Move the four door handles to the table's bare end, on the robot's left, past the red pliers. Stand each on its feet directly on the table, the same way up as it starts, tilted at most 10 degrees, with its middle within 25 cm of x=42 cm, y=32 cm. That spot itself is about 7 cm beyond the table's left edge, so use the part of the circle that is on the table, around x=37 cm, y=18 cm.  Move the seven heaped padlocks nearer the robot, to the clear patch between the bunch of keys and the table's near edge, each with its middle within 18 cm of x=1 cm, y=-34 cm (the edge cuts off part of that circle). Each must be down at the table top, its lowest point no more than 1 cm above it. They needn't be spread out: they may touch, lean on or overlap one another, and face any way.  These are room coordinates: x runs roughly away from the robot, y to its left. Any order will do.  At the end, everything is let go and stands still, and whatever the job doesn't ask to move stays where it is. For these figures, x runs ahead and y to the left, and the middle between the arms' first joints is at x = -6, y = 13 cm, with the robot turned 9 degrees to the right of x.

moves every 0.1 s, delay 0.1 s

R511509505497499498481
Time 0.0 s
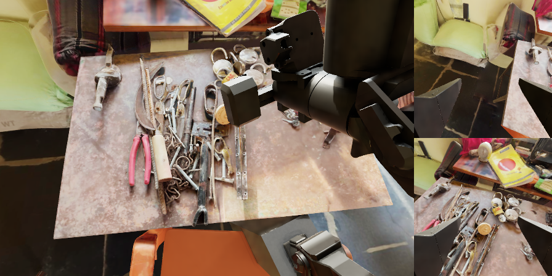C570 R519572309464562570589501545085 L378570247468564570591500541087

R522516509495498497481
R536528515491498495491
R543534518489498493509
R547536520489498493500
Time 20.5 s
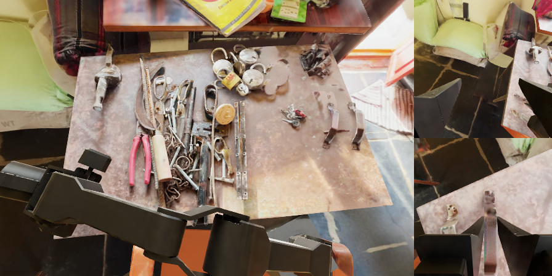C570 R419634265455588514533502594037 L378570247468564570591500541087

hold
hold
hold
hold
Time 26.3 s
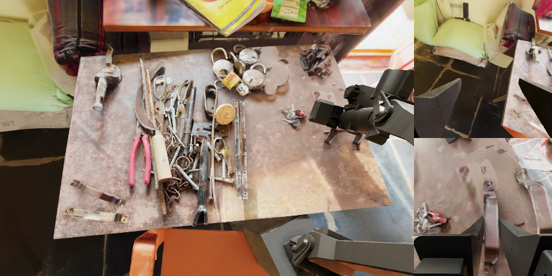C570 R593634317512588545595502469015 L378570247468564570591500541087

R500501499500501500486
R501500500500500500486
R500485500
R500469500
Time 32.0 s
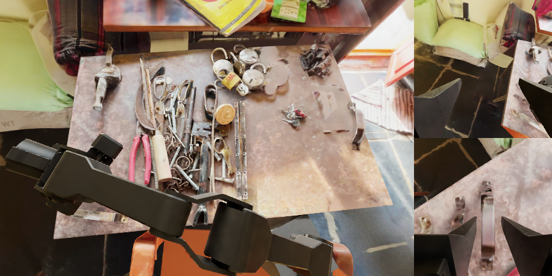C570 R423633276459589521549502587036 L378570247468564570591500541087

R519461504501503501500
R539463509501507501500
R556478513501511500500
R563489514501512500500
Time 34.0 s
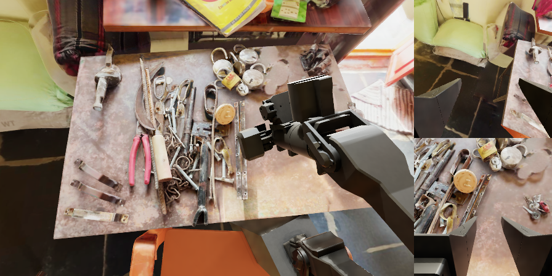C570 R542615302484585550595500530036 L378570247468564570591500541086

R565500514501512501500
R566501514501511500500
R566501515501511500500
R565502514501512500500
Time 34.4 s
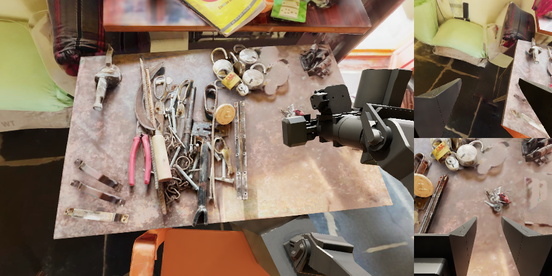C570 R568616307492585553599501514036 L378570247468564570591500541086

R566504514501512500500
R566506515502512501500
R562508515502511501500
R559509513501510500500
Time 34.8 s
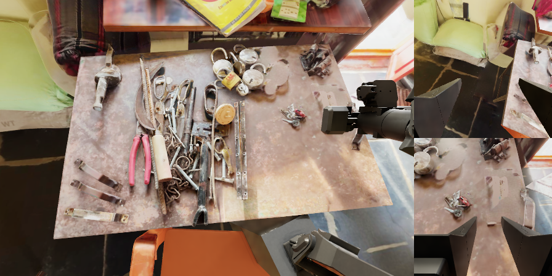C570 R594619312500584555600502497036 L378570247468564570591500541086

R549508511501508500500
R541507510501507500500
R529505507501505500500
R521503505500504500500
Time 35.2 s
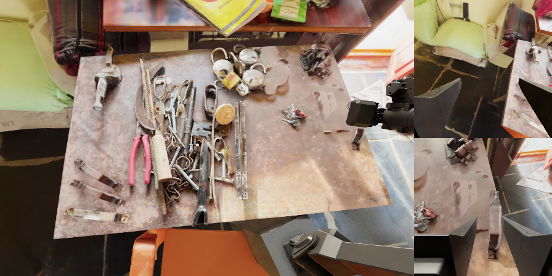C570 R611622316506583555599502487036 L378570247468564570591500541086

R510502503
R503500501
R500500500
hold
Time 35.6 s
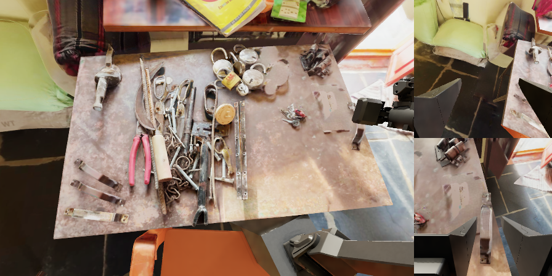C570 R613622317506583555599502486036 L378570247468564570591500541086

R500511501
R499523501501501500500
R499527500
R499523500
R500518500
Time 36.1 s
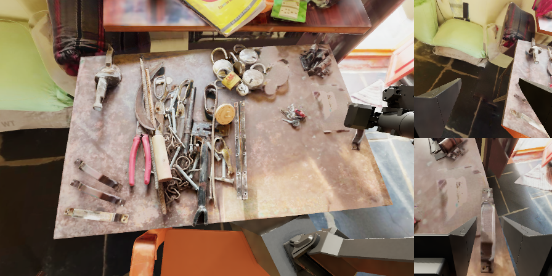C570 R613631317507583556599502485036 L378570247468564570591500541086

R500514500
R500507500500500500464
R500502500500500499464
R500500501500500499479
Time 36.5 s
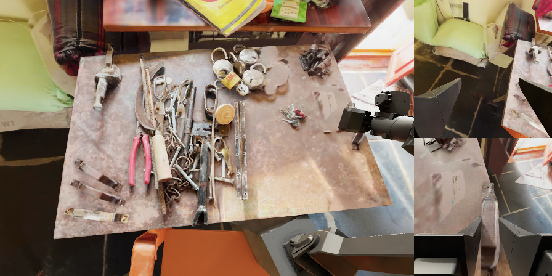C570 R612635317507583556599502485018 L378570247468564570591500541086

R500500500500500500483
R500500500500500500483
R500500501500500500483
R500485500
R501469500
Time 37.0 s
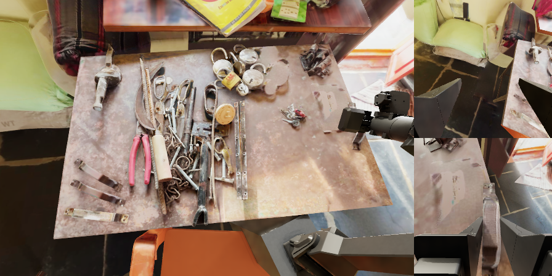C570 R612633317507583555599502485018 L378570247468564570591500541086

R500464500
R500466500
R500481500
R501493500
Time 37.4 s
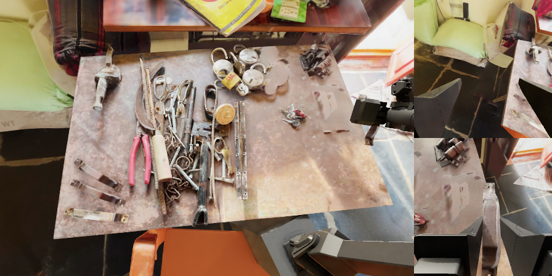C570 R613621317507583555599502485018 L378570247468564570591500541086

R500500501
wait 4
R484495497500497500490
R468491495500495500490
R448487493500492500490
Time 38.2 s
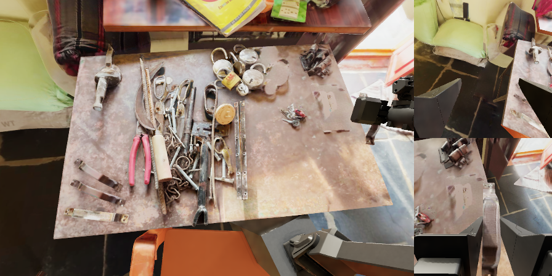C570 R607619316505583556599502488018 L378570247468564570591500541086

R438483492500490500490
R433484490500489500490
R432486490500489501490
R433489490500489501490
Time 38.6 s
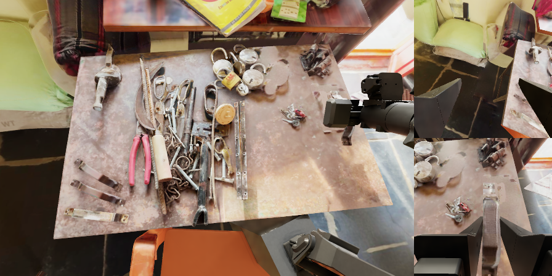C570 R581613313497583556600502503018 L378570247468564570591500541086

R431492490500488500490
R432495489500488500490
R432497489500489500490
R432499490500489500490
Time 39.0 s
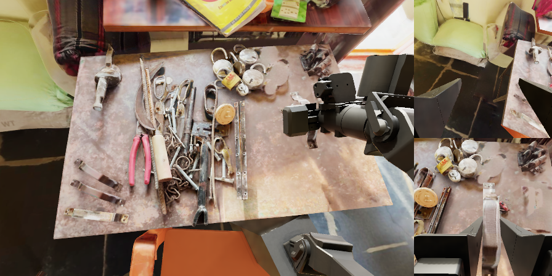C570 R554610309488583555598502519018 L378570247468564570591500541086

R431498490500489500490
R431500490500489500490
R432499490500489500490
R431499490500489500490
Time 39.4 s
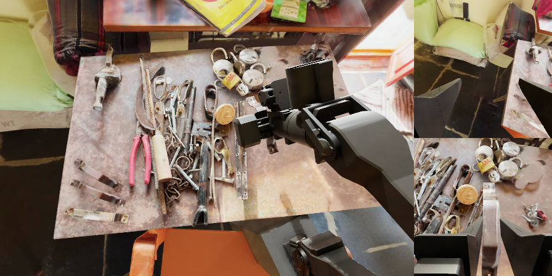C570 R526610305479583552594502535018 L378570247468564570591500541086

R431499490501489500490
R431500490501489500490
R431499491500488500490
R431499491500489501490
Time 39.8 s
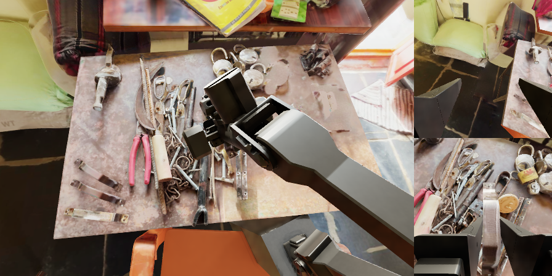C570 R498610301471583548587501549018 L378570247468564570591500541086

R430499490500489501490
R431500490500489500490
R431499490501489500490
R431502490500489500490
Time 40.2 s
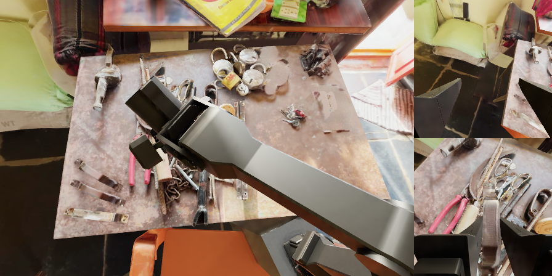C570 R471611297464583543578501562018 L378570247468564570591500541086

R431504490500489501490
R432507491500489501490
R431510490500488500490
R433515490500488500490
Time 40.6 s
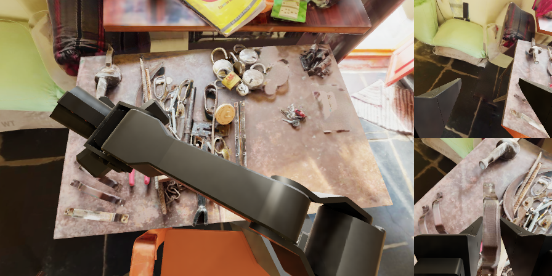C570 R443614293458583537568502573018 L378570247468564570591500541086

R436517490500488500490
R451525493500491501490
R465531494500494500490
R481531497
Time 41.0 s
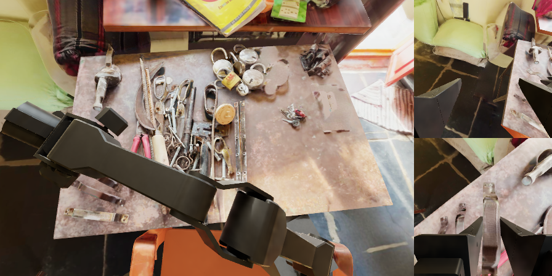C570 R423625290453583531558502581018 L378570247468564570591500541086

R492526500
R498519500
R499514500
R500508500
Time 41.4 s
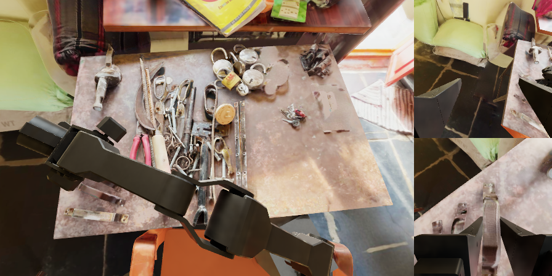C570 R421634290454583530557502582018 L378570247468564570591500541086

R501503500
hold
hold
hold
